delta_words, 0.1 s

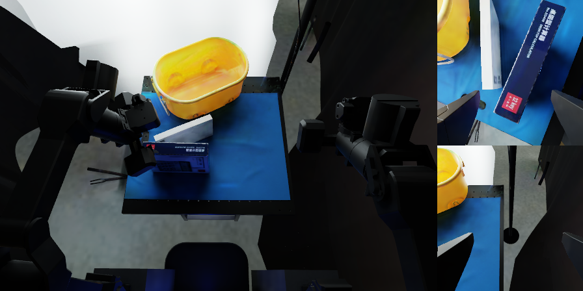R 250 489 283, 2 64 77, 100 0 -3, 85. L -164 570 287, 35 91 23, 38 9 -92, 68. Camera 762, 0 90 43, 100 0 0

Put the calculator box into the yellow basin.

R right 0 open 1 L right 16 down 13 tipnear 3 cw 12 tipleft 4
